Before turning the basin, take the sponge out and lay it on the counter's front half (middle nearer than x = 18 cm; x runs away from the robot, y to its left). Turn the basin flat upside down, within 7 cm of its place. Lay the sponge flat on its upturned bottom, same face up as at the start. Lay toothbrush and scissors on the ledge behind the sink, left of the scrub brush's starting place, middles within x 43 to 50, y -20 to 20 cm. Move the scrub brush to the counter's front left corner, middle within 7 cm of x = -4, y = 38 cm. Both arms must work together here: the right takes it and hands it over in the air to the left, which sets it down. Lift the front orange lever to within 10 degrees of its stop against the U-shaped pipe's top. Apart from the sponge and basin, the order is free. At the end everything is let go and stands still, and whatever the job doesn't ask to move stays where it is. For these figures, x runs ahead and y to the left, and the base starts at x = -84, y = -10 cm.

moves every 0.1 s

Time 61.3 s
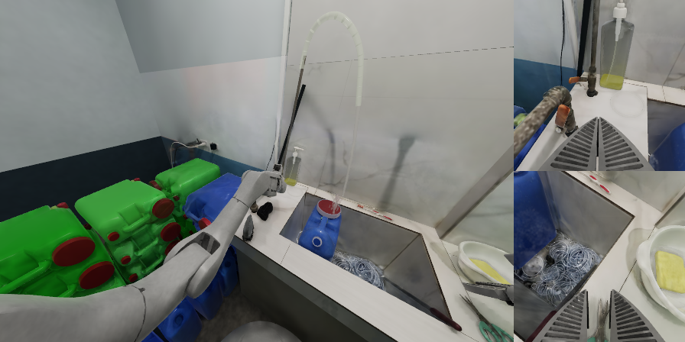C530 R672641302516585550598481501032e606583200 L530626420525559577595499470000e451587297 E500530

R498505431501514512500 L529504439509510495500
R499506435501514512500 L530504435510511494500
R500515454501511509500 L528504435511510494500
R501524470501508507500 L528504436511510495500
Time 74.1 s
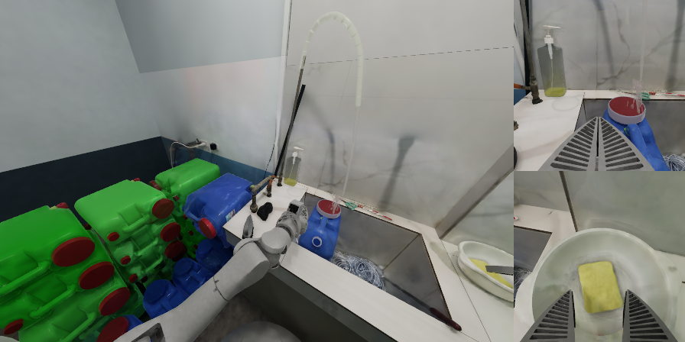C530 R717645312522584550593498463074e622575240 L553626374553531579583498444000e433607266 E500530

hold
hold
R502508506500500500525
R505517511500499500525
R508521516501499500512
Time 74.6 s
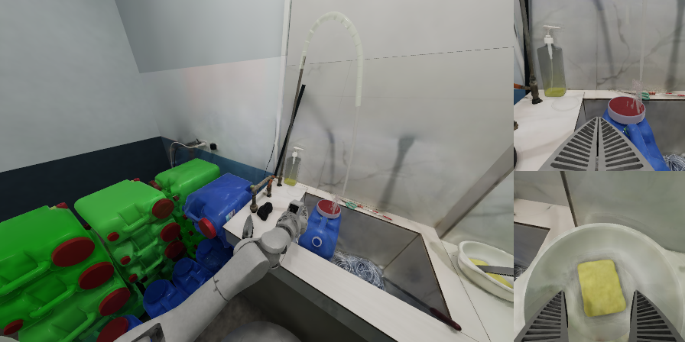C530 R718651315521584549593498465097e622575245 L553626374553531579583498444000e433607266 E500530

R510521520502499500500
R509513517
R508504514
R503502509
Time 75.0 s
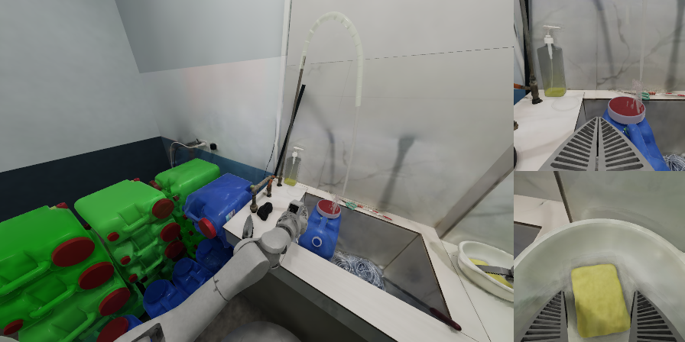C530 R720657320520584551594498465097e622572258 L553626374553531579583498444000e433607266 E500530

R502500507
R501502501
hold
hold
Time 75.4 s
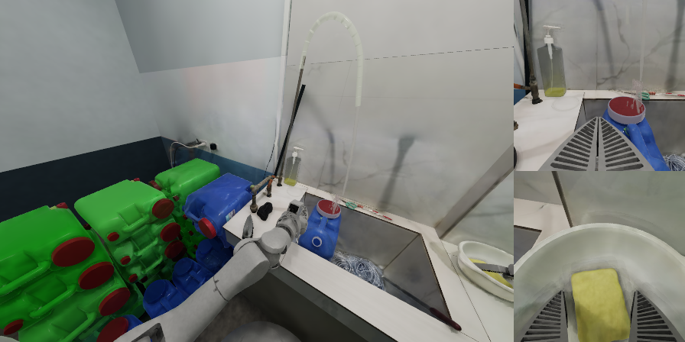C530 R721658321521583551594499465097e622570261 L553626374553531579583498444000e433607266 E500530

hold
R500500499499499500460
R500500499499499500460
R500498501501500500474e500503494
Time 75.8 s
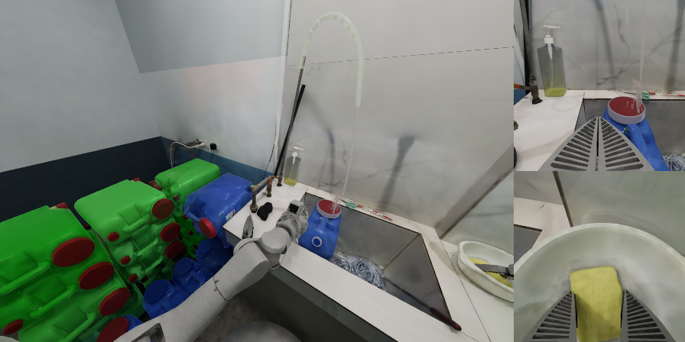C530 R720658322520583552594499466067e622569262 L553626374553531579583498444000e433607266 E500530

R500500499500500500485e500505492
R506500491498501498485
R503501495499500499485
R499497494e499504494
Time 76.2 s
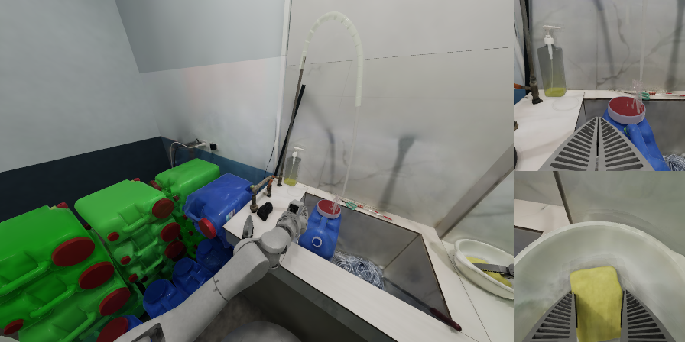C530 R721657321520583552594499465067e622570259 L553626374553531579583498444000e433607266 E500530

R500486498e501504489
R499479498e502503484
R495478499
R497482498
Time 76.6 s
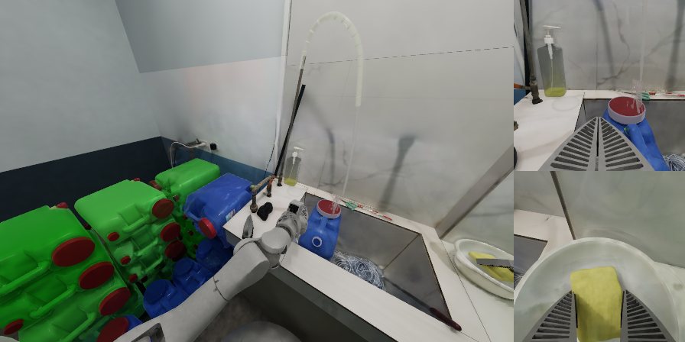C530 R722648321521583552594498465067e623570255 L553626374553531579583498444000e433607266 E500530

R497487499
R497494501
R496498502
R496500502
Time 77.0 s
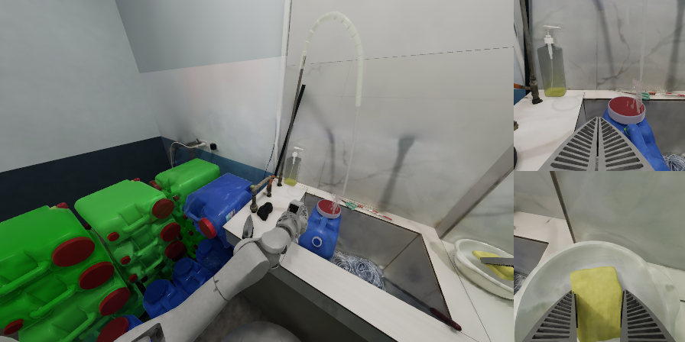C530 R722645320521583551594498465067e624570253 L553626374553531579583498444000e433607266 E500530

R496501503
R496501503
R496501503
hold
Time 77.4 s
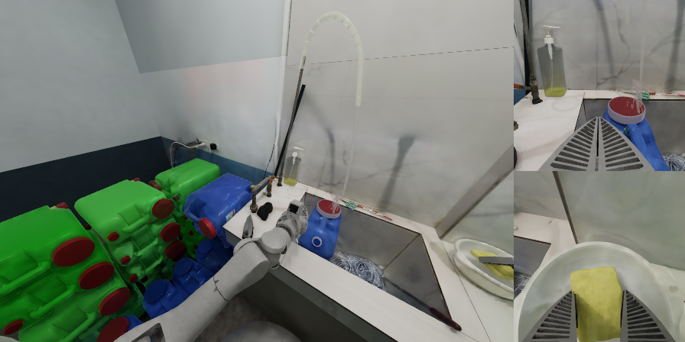C530 R721645321520583552594499466067e624570253 L553626374553531579583498444000e433607266 E500530

hold
hold
hold
hold
R500492500505501498490
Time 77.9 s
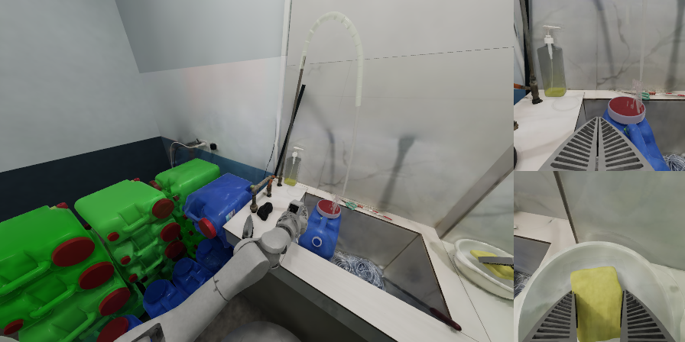C530 R721645321520583551594498466066e624570253 L553626374553531579583498444000e433607266 E500530

R500484500510501496490
R497483493514500493490
R496477493520501492490
R487481484518501492490
